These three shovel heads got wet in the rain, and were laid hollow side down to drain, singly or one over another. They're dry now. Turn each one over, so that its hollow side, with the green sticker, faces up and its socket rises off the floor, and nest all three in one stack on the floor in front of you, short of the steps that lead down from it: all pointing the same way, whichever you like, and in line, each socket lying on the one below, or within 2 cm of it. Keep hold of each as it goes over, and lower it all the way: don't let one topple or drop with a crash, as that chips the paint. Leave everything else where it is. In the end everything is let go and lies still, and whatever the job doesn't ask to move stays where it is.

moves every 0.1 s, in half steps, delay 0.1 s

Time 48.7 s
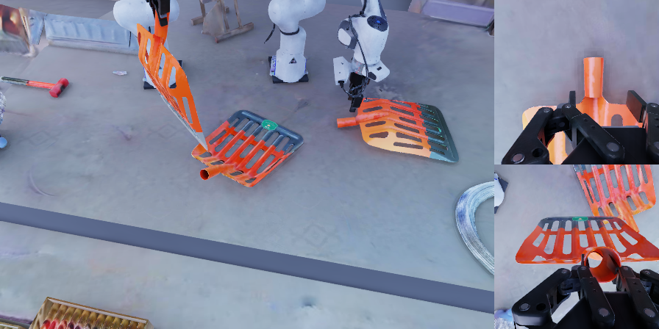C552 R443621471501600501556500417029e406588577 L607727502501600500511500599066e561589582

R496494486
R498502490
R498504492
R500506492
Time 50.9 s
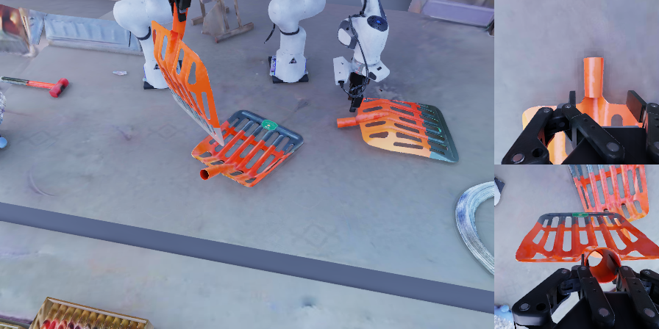C552 R459621475498600500562501422029e409589576 L607727502501600500511500599066e561589582

R580510529500494496490
R584510529500494496490
R592512533500494494490
R578510529502496494490
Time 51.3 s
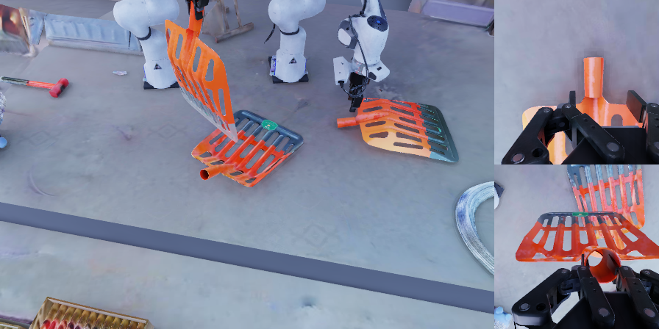C552 R470622480498600499566501425029e410589576 L607727502501600500511500599066e561589582

R582512531502494494490
R584512531502494494490
R594514535502494494490
R580510529502496494490
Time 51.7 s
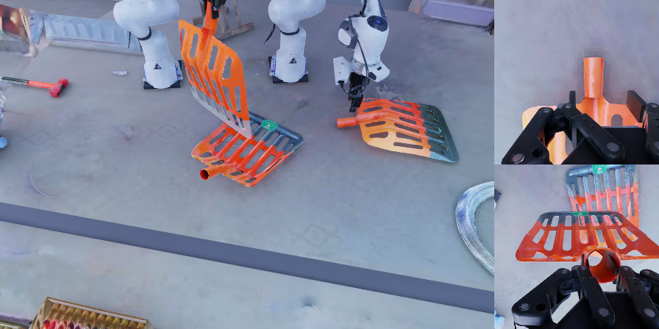C552 R481624484498600499569500428029e412589575 L607727502501600500511500599066e561589582

R584512531504494494490
R584514531504494496490
R592516533504494496490
R578514527502496496490
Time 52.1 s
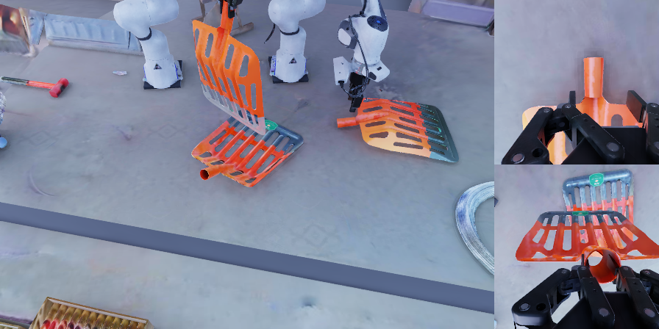C552 R492626489499600499572501431029e415590573 L607727502501600500511500599066e561589582

R582516527502494496490
R582518529502494496490
R588522531500494498490
R572518527
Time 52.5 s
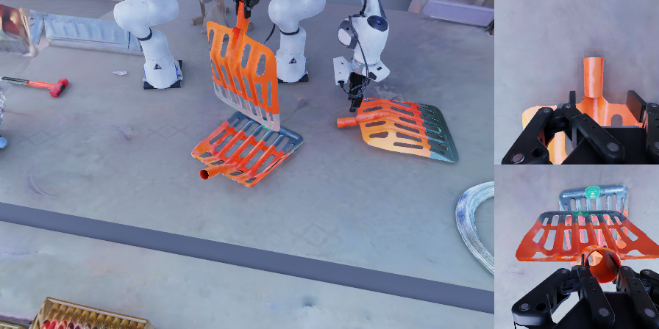C552 R503629493500600500575500434029e418590570 L607727502501600500511500599066e561589582

R574522527500494500490
R576526527500494500490
R582530529500492500490
R568526523
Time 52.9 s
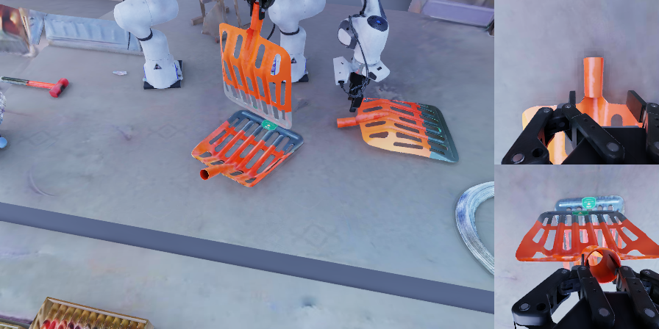C552 R514633498500600500578500438029e421591567 L607727502501600500511500599066e561589582

R570532525500496498490
R570540525500494498490
R554532521
R546534521
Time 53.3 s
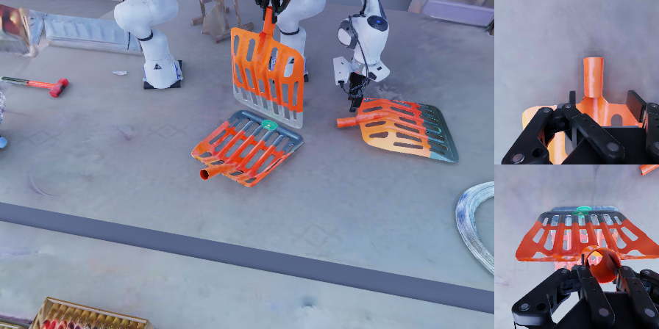C552 R523639501501600501581500441029e424593565 L607727502501600500511500599066e561589582

R538536518
R528536516
R522538514
R510540508
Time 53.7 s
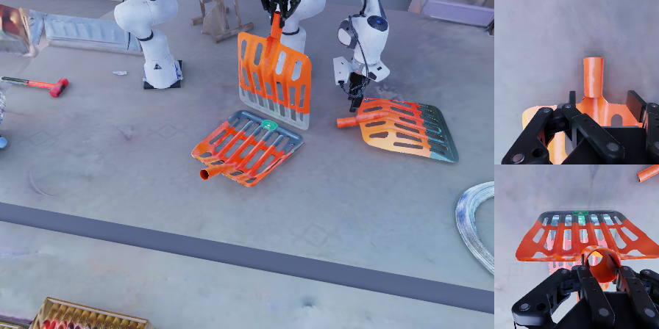C552 R528643502501600501581500442029e426594563 L607727502501600500511500599066e561589582

R500542502
R476536480502502500490
R459530457504502498490
R459522459
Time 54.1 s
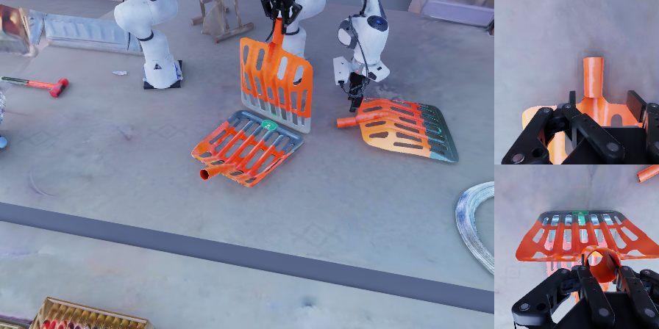C552 R528648500501600502581500441029e426594562 L607727502501600500511500599066e561589582

R451520451508500494490
R451524453510500492490
R447528447512498492490
R454524461510498492490
